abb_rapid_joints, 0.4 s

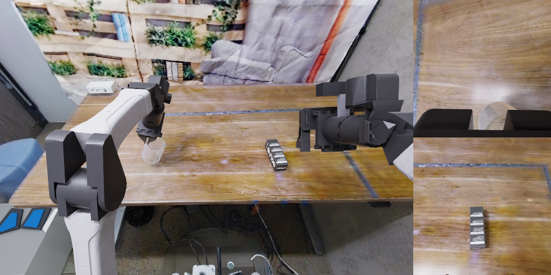R joints 0 73 71 -41 0 -1, 338 -253 230, 74 0 -68, 1 -100 1, 73. L joints -9 124 113 -58 -23 0, 468 242 124, 40 34 -85, 0 -93 -36, 5. Camera 1 34 624, 69 -1 -72, -3 -100 -2
T_ROB_R: MoveAbsJ [0.1,72.7,71.0,-40.9,0.3,-0.8], vmax, fine, tool0;
T_ROB_R: g_MoveTo 73.4;
T_ROB_L: MoveAbsJ [-9.4,123.9,113.1,-57.5,-23.4,-0.4], vmax, fine, tool0;
T_ROB_L: g_MoveTo 5.0;

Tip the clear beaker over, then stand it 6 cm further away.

T_ROB_L: MoveAbsJ [-17.6,130.7,120.1,-64.6,-49.1,-1.4], vmax, fine, tool0;
T_ROB_L: g_MoveTo 0.0;
